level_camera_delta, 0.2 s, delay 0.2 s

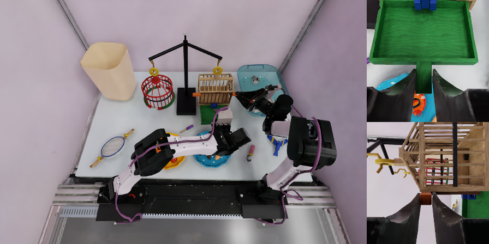R 235 641 527, -64 -2 77, 1 100 4, 14. L 137 739 419, -3 37 93, 100 1 3, 20. Camera 849, -2 86 51, 100 3 0

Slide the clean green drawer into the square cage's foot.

R500501500500500500486 L497511498521504499480
